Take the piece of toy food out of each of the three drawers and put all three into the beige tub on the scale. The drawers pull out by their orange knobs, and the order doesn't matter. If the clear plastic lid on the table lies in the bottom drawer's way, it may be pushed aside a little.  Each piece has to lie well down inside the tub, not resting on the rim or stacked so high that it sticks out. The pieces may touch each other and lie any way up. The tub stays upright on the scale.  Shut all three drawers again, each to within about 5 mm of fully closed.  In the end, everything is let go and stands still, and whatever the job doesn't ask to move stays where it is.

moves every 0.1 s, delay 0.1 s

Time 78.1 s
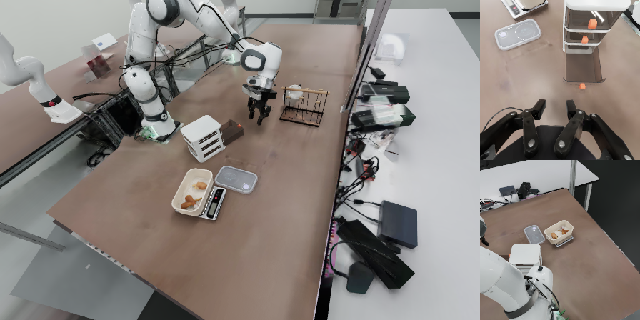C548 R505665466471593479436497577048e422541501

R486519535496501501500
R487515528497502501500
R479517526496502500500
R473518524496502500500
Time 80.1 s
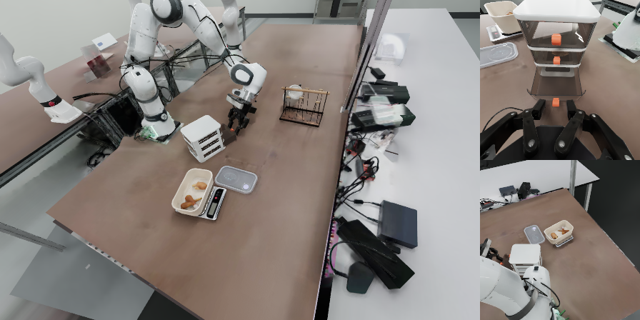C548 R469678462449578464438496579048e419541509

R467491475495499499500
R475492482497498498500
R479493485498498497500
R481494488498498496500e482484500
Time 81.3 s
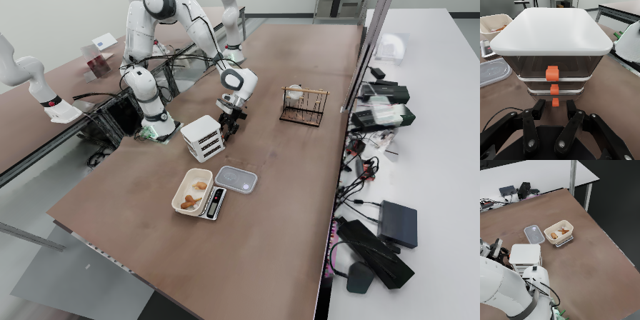C548 R456677452447576463440498580048e416537508

R493496496499496497500
R495496497499496497500
R496496497499496497500
R496496497499496497500
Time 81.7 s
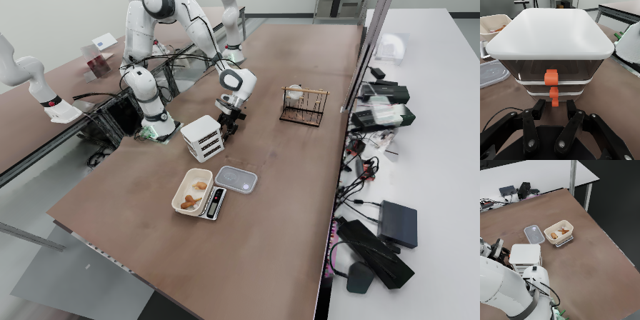C548 R456677451448576462439498580048e415536508

R496497498499497498500
R496498500
R497499500
hold
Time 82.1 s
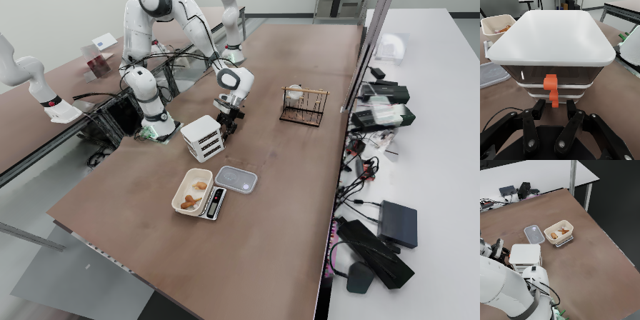C548 R454676451450577460437499578048e413534507

hold
hold
hold
hold
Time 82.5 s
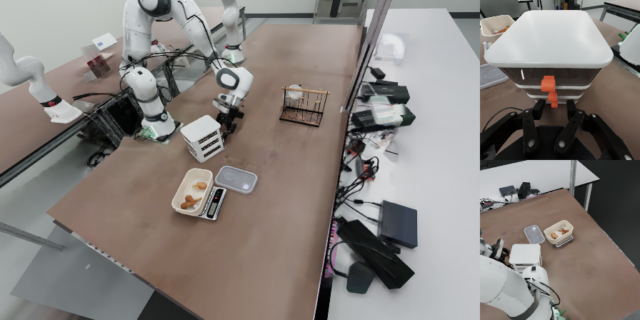C548 R454676451450577460437500578048e412534507

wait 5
R506498502
R510496506
R514492509
R516489511
R511478510
R507469508
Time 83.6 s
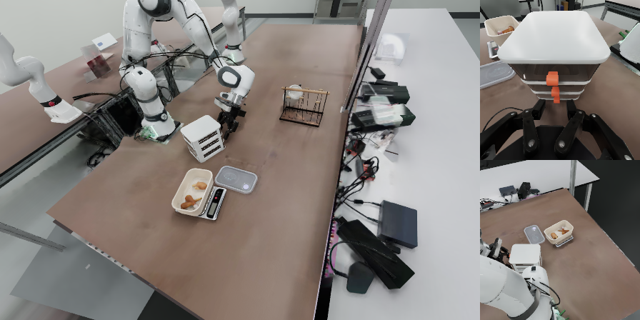C548 R458673452451577460437501578048e411533507

R497468501
R488469496
R487478497
R487486501503502501500
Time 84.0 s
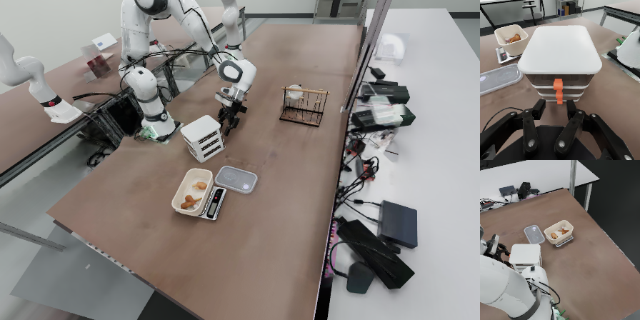C548 R458666450451576458437502577048e409531506

R489492505503501501500
R492494507
R493495507
R494495506
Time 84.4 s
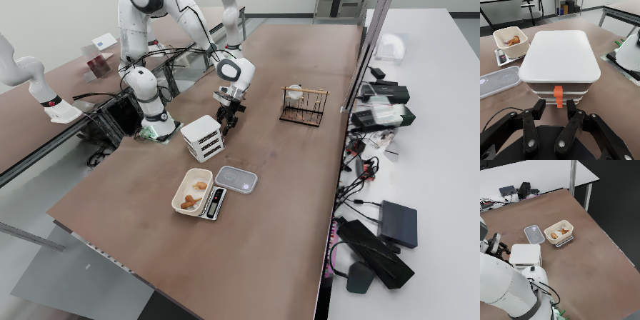C548 R457665450451577459437501578048e407529504

R495496505
R497497504
R498498502
hold
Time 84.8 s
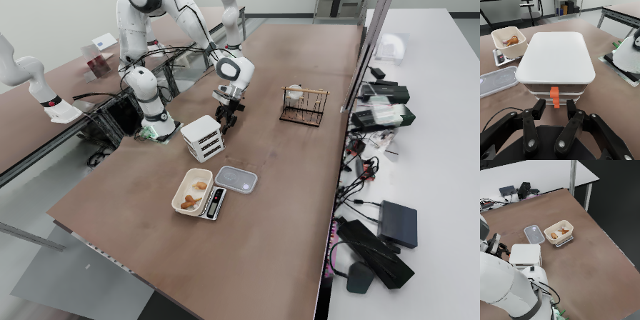C548 R456664451450577460437499578048e406528503

hold
hold
hold
hold
R501501499499500500460
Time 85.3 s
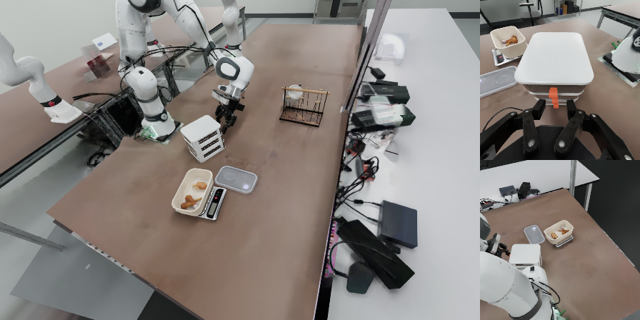C548 R456664452450577461437499578048e406528503

R501501499499500500460
R501501499499500500460
R501501499499500500460
R501501499500500500467
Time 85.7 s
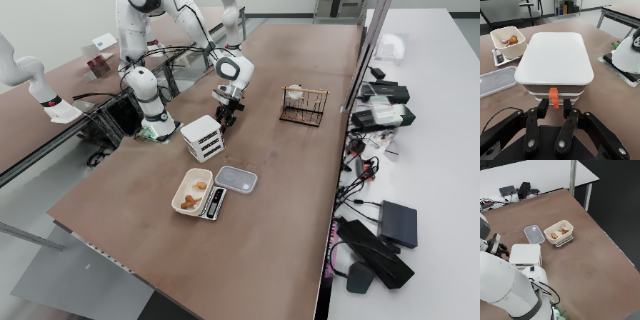C548 R456664452450577461437499578026e406528503

R501501499500500500473
R501501499500500500480
R501501499500500500485
R501501499500500500485
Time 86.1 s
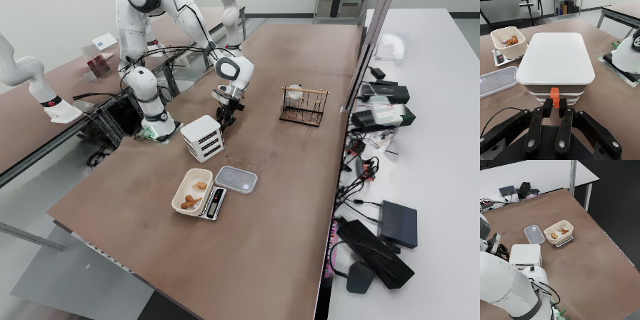C548 R456664451450577460437499578015e406528503

R501501499500500500485
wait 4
R508501506
R516501512
R527501521
R537501529
R536501528
R538501529
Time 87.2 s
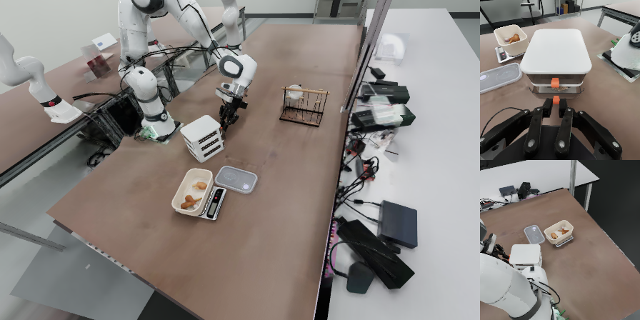C548 R463664457451577460437500577015e408531506

R539501530
R535501526
R536501526
R537501527
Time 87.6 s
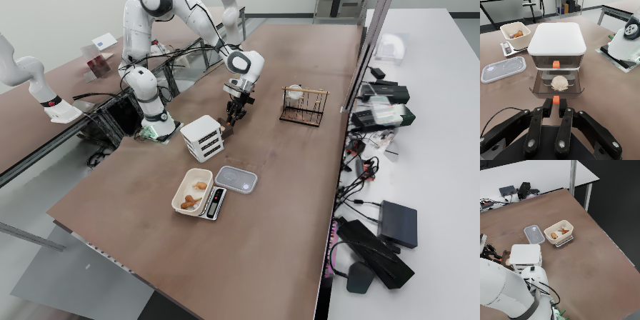C548 R472664465451577459436501577015e412536511

R534501524
R530501521
R523501516
R518501512
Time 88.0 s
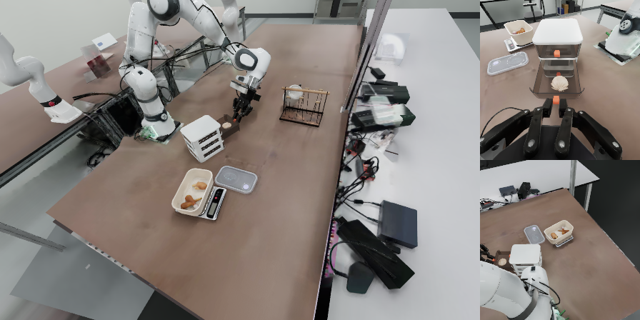C548 R479664471451577459437501577015e416540513

R512501508502501501518
R509501505502501501518
R506501504502501501518
R504501504502502501513
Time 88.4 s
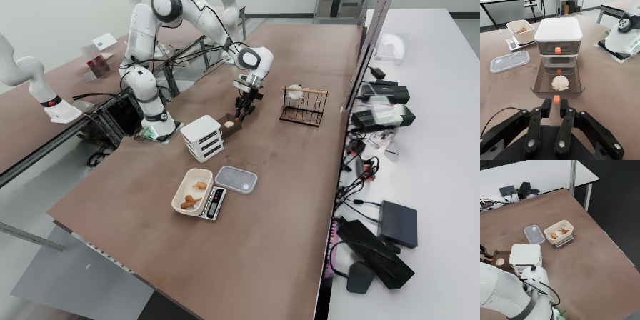C548 R482664472451577458436502577026e418542514

R502500505503502501507
R502500505503502501500
R502500506503501501500
R501501505
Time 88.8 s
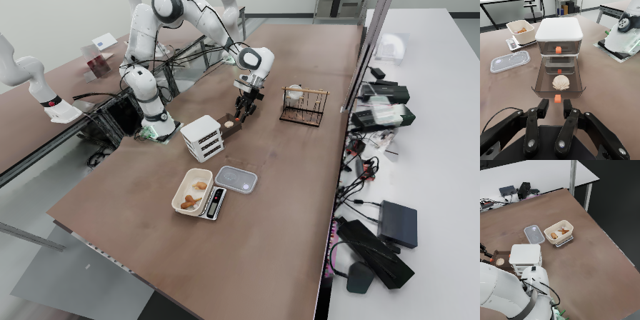C548 R483664472450577459437501578033e418543514

R500501504
R499501502
hold
hold
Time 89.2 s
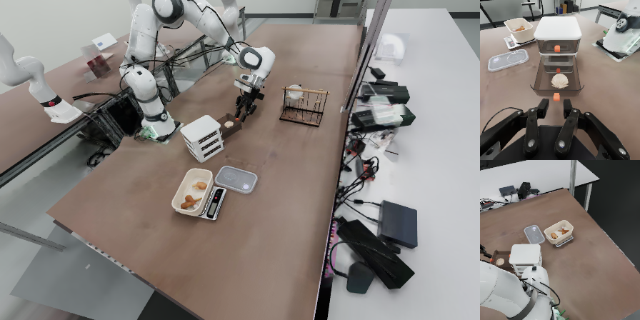C548 R483664473450577460437500578033e419543513

hold
R501486501503500496500
R502473502507500491500
R496464497511500486500
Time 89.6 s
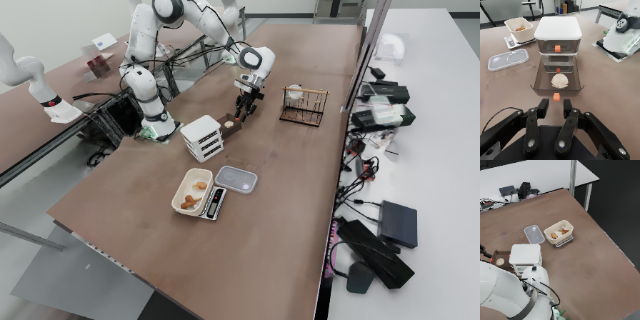C548 R483663473451578461437500578033e417540512

R487461493515500482500
R471473486515500482507
R461487484513499484507
R457498485511498487506
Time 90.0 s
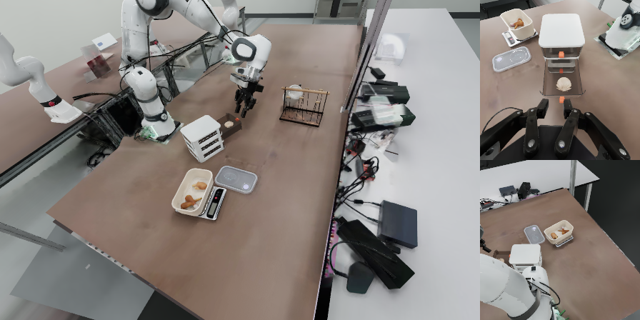C548 R483653468463588472440500580040e408530503

R465504494507497491500
R470506497506497492507
R477506498504497492507
R480505497504497493506
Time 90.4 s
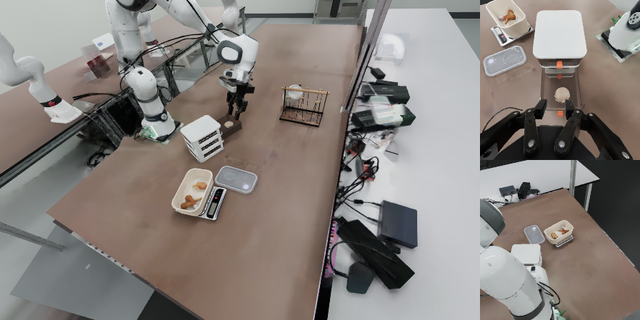C548 R475653464468592478439498579047e398522494

R482504497503498493500
R484503498503498493500
R485503499503498493500
R486503499502498494500
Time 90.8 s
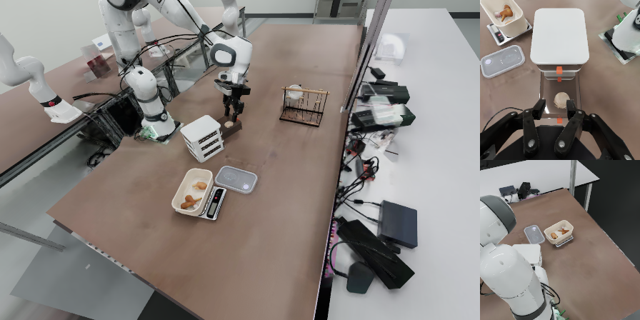C548 R471654461472594480438498579047e394519489

R486503500502499494500
R488504501502499494500
R491504502502499495500
R493503504501500495500
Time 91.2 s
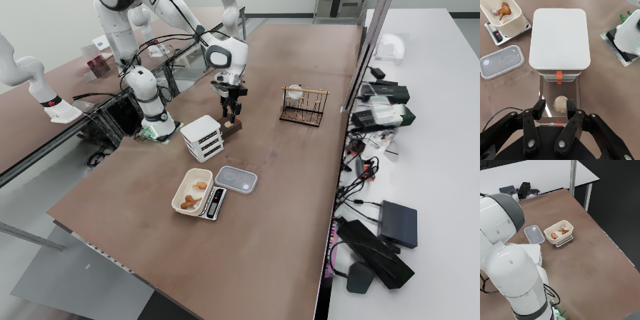C548 R469654460474595482438497578047e391518486

R495503504500499496500
R496503504500499496500
R496504504500499496500
R495503504500500497500
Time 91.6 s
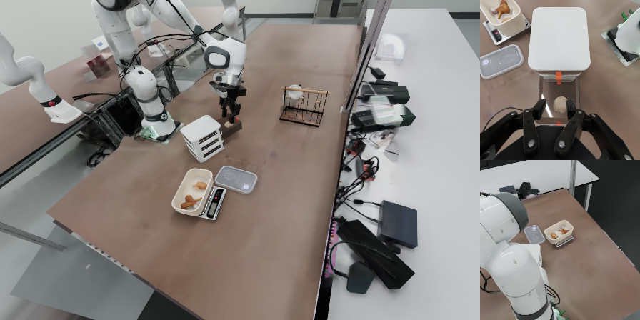C548 R468654460476595482437499578047e389517484

R496501504
R498500502
hold
hold
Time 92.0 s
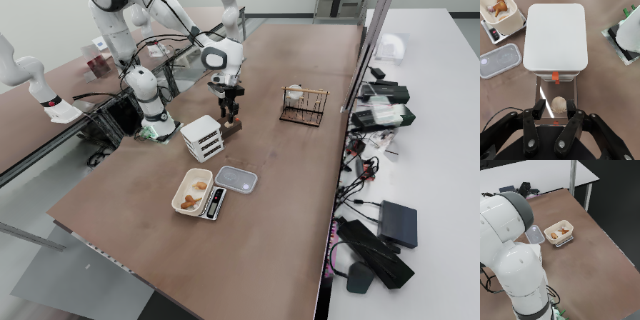C548 R467655461477596483437499578047e387517483

R501500498
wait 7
R504505505
R507511511499499500500
R507516511
R506520510
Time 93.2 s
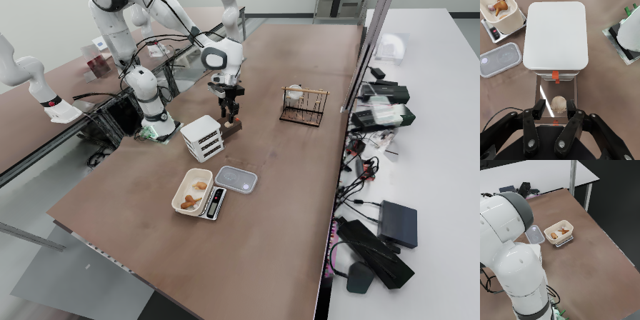C548 R468656462478596481436500577047e388517484

R504519507
R502517505
R502514504
R502511504
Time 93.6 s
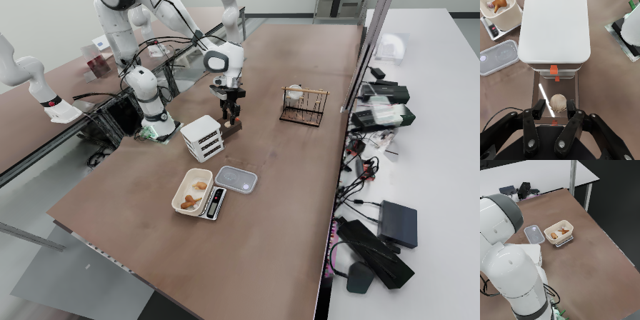C548 R469660463478595479437502578047e392518488

R502510505503500501509
R501510505503500501509
R502512505503499501508
R502513504503499501500
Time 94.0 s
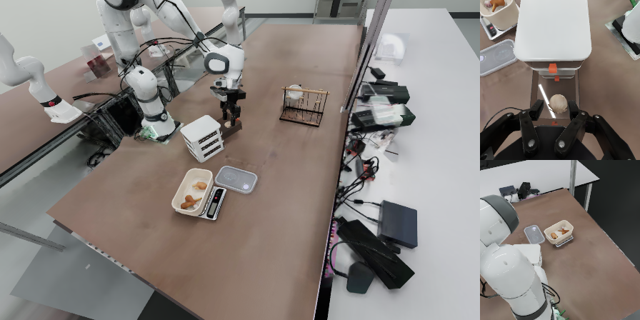C548 R468662463478595479437502578056e393519490

R502513504503499501500
R500513503504499501500
R499513503504499500500
R498513503504499500500
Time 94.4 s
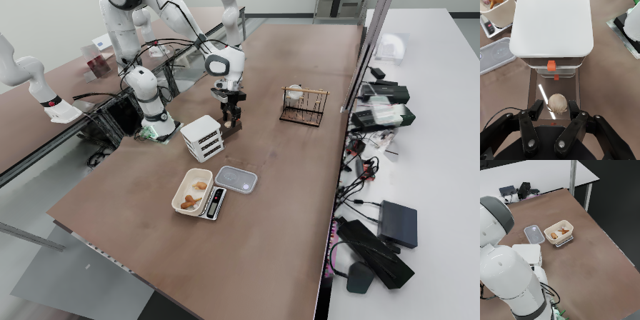C548 R469665463478595479437502578056e395520492

R498511504504500500500
R498509504504500501500
R498507504504500501500
R499506504504499501500
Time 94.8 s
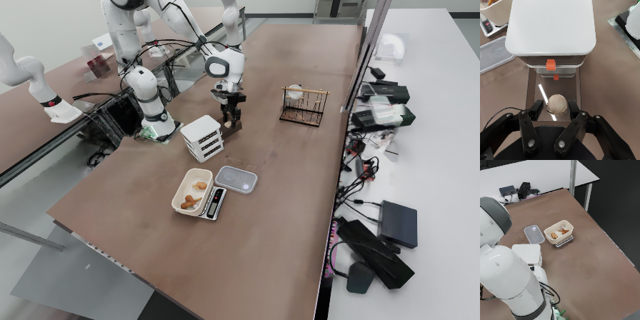C548 R468666463478595479437502578056e396521493

R500505504504499500500
R500505504504499500500
R500504503
R499503502
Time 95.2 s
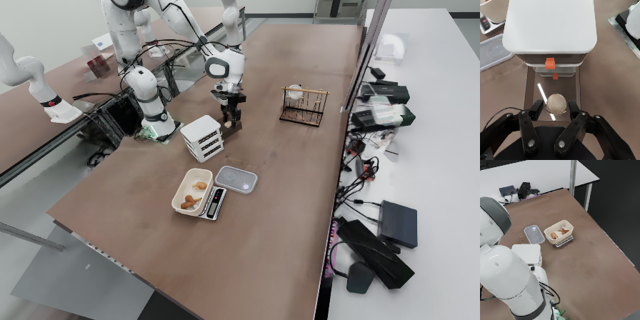C548 R468667464478596481437500577056e397521493

R499502501
hold
hold
hold
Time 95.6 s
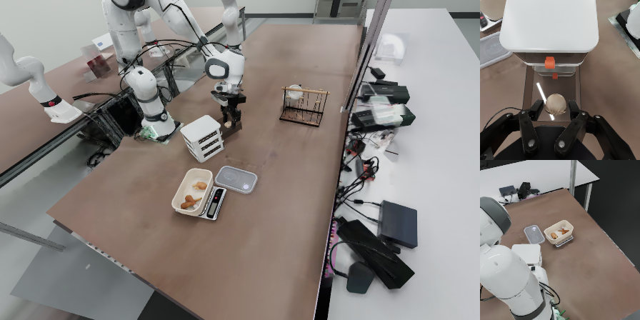C548 R468668464478596482436500577056e397521493

hold
R500500500500501500460
R500499500500501500460
R500499500500500500460
R500499500500500500460
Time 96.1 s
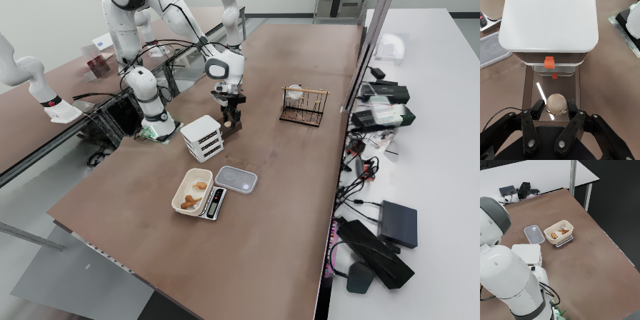C548 R468668464478596482437499577051e397521493

R500499500500500500460
R500499500500500500460
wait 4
R500487500
R500475500
R502454499
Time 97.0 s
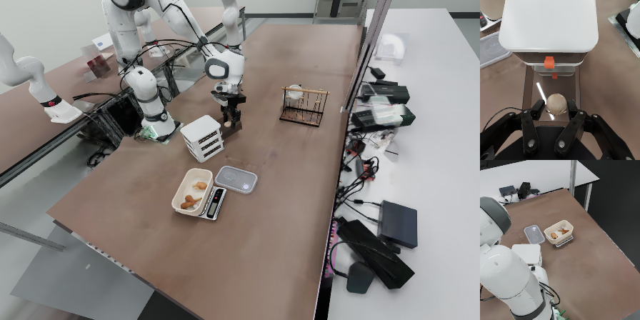C548 R468667464478596483436500577051e395520491

R503436498
R508439488499504501490
R511449477500507500490
R513462466499509501490
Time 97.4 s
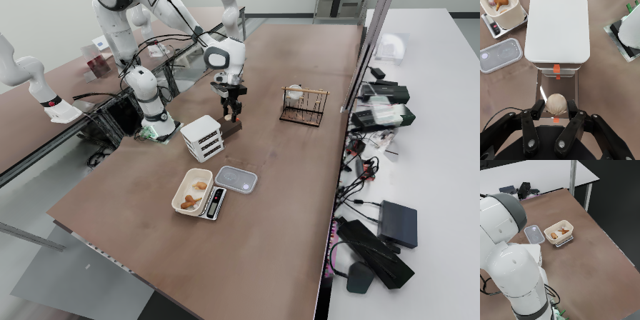C548 R472652462479597485438499578051e389517485

R514474457497510502490
R516483454497510503490
R518488453497509503490
R515493463497507504490
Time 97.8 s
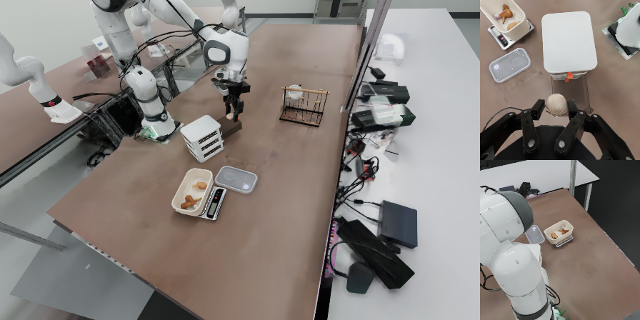C548 R476646450479597487446499584051e390518483

R514495462497507504490
R513495461498508504490
R514494455498509504490
R511494462498507504490
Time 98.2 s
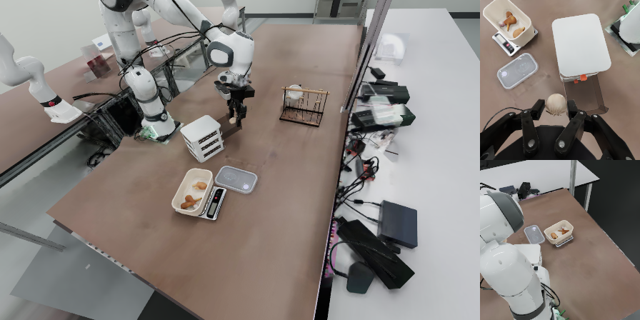C548 R480645439478597489453500589051e397520485

R506495461498507504490
R501495460498508504490
R498495455499510504490
R498495464499508504490
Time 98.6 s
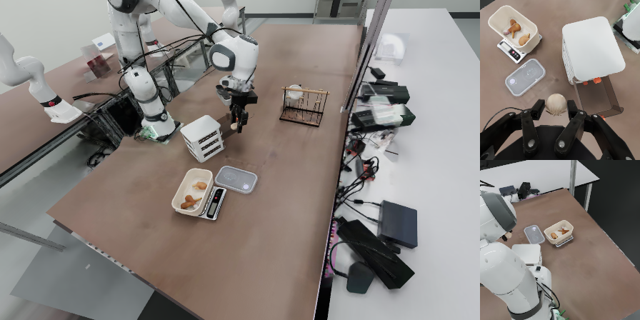C548 R481644427476597490461500592051e403523486

R492496464500508504490
R487496464500508504490
R483497461500509503490
R486497468500507503490
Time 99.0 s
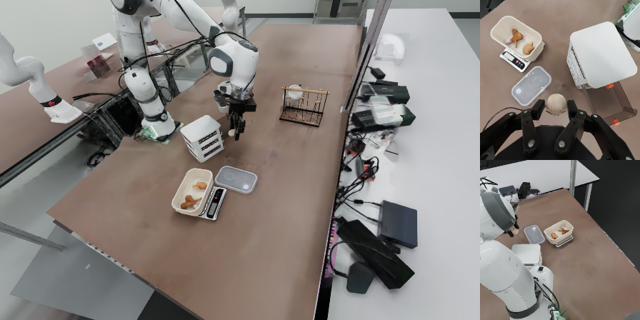C548 R478644415475596492469500595051e406525484

R482497469500508503490
R480497469500508503490
R476498466500509503490
R480497473500507503490e505503491
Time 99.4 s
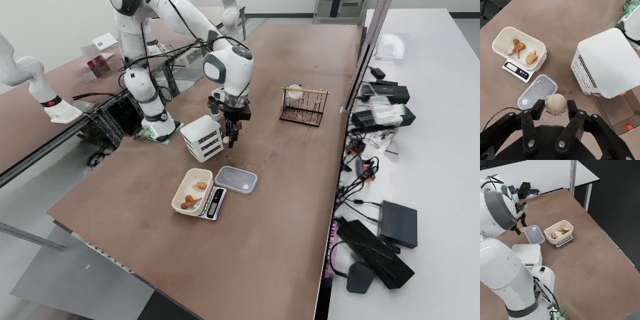C548 R471644405474596494477500597051e407526481

R479497472500507503490e505504490
R478498470500508502490
R475498466501509502490
R480498472501507502490
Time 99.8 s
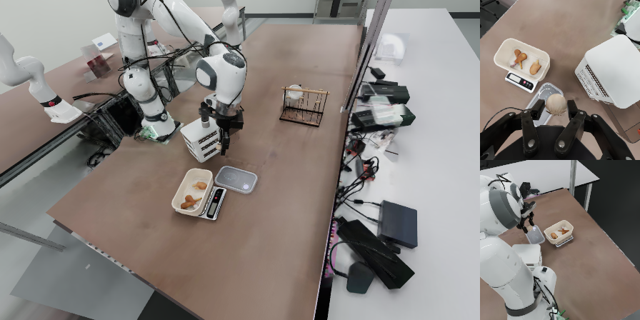C548 R464645396473596496486500599051e407526478

R480498470500507502490
R480498469500507503490
R477498465500508503490
R482498471500507503490
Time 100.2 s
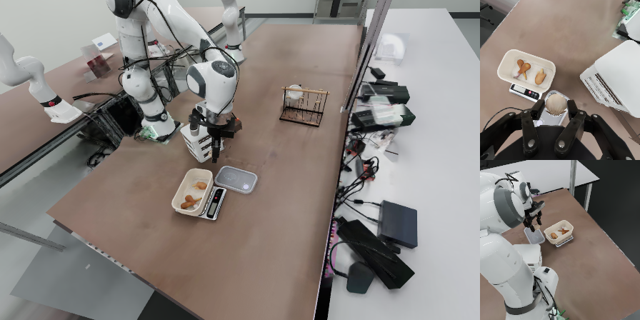C548 R457645387473596498494500600051e408527474

R480498470501507503490
R479498469501508503490
R476498465501509503490
R480498471501507503490
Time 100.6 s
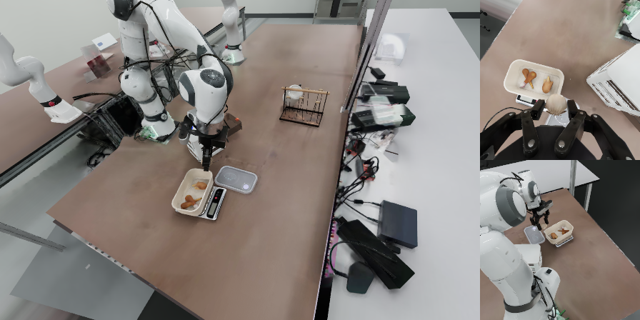C548 R450645377473596500502500600051e410529470

R480498470501507503490
R479499469501508503490
R477499465501509503490
R482499471501507503490
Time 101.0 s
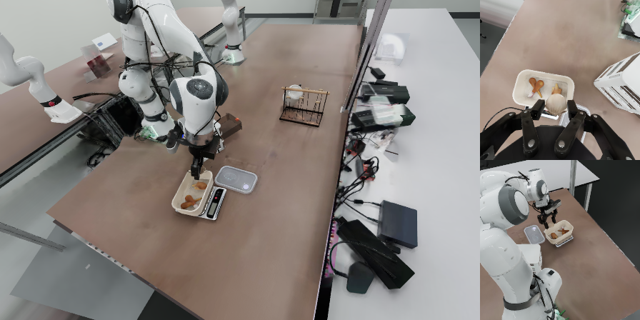C548 R443646367473596503510500599051e413531465

R484511475501508503490
R488522479501510502490
R492524484502509502490
R496528488501508503490
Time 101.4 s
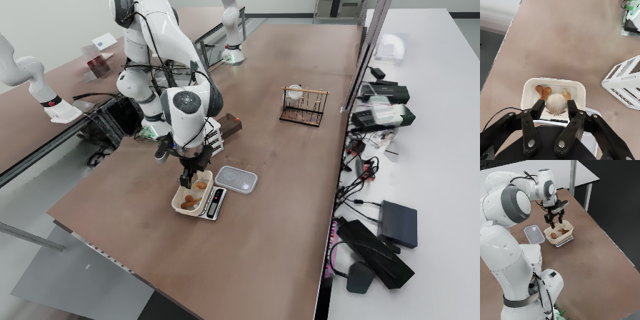C548 R437650361474596506520500598051e416535461

R500527492501505503490
R504526495500504502490
R506519495500503502490
R506516495
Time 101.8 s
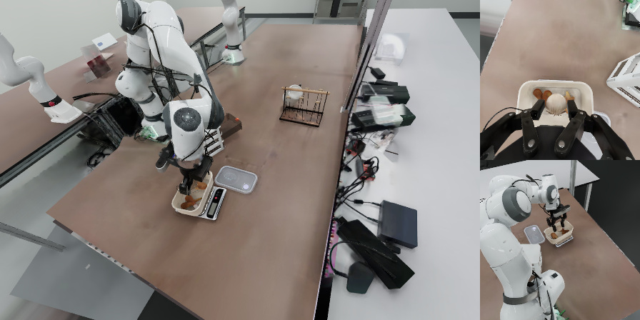C548 R436658360473596508524498597051e419540458

R506513494
R506512494
R505512495
R505511495
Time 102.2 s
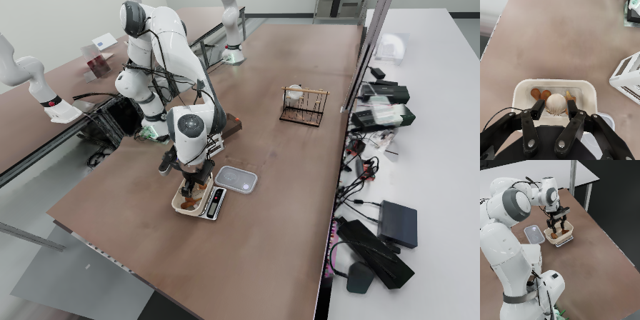C548 R436662360472596509524498597051e421542457

R505511495
R505511495
R505509495
R505506495
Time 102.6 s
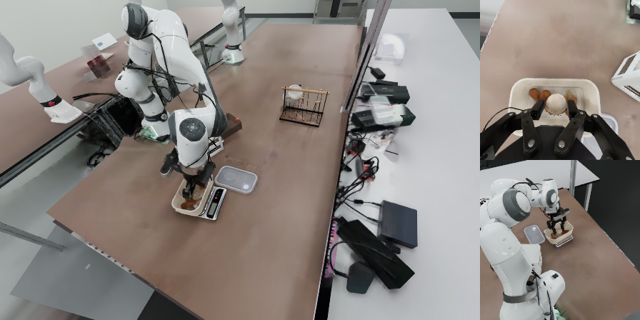C548 R436664360472596509524498597051e422544456

R505504496
R505502496
R506501496
R505501496
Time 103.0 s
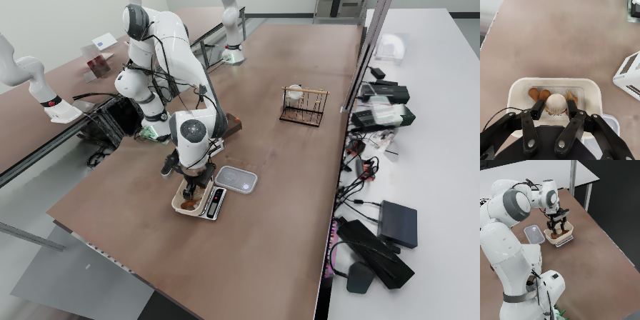C548 R436665359472596508524499597051e422544456

R503501497
hold
hold
hold
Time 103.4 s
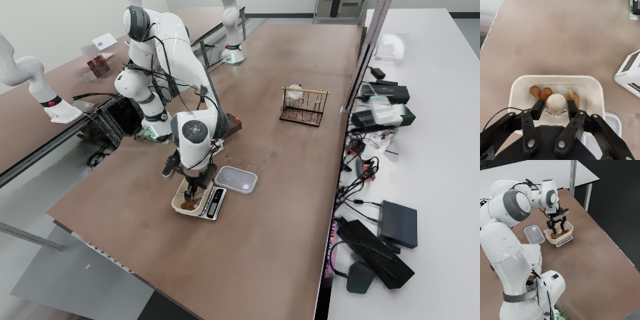C548 R437666358472596508525499597051e423545455

hold
R500499502
R500499502
R499499502
R499499502
R499499502
R499499502
R499499502500500500514
